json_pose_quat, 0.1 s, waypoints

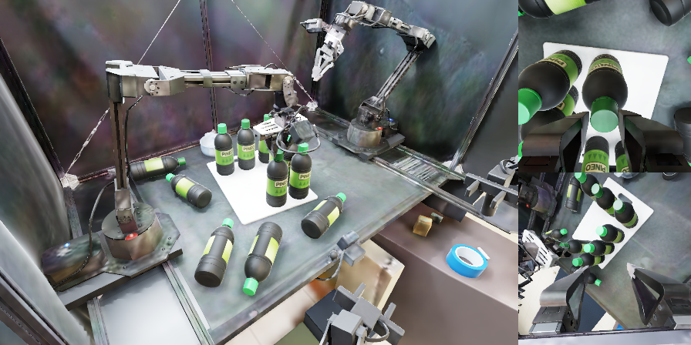R 46 -182 346, 9 57 -82, 52 -73 -44, 56. L -65 52 197, 4 -1 -100, 5 100 -1, 30. Camera -570 479 604, 66 -47 -59, -58 -82 0
{"right": {"position": [0.046, -0.182, 0.346], "rotation": [0.274, -0.921, -0.248, -0.125], "gripper": 0.056}, "left": {"position": [-0.065, 0.052, 0.197], "rotation": [0.018, 0.024, 1.000, -0.007], "gripper": 0.030}}

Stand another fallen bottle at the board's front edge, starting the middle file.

{"right": {"position": [0.047, -0.182, 0.347], "rotation": [0.277, -0.920, -0.249, -0.125]}, "left": {"position": [-0.066, 0.053, 0.197], "rotation": [0.018, 0.028, 0.999, -0.007], "gripper": 0.045}}
